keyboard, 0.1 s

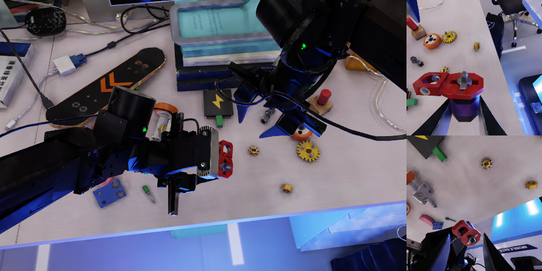R 82 445 270, -31 95 -7, 80 21 -57, 36. L 14 510 222, 81 58 8, -4 19 -98, 29. Camera 605, 0 87 49, 100 0 0

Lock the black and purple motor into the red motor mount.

R> d1 w1 k3 e9 l1 x1 L> x29
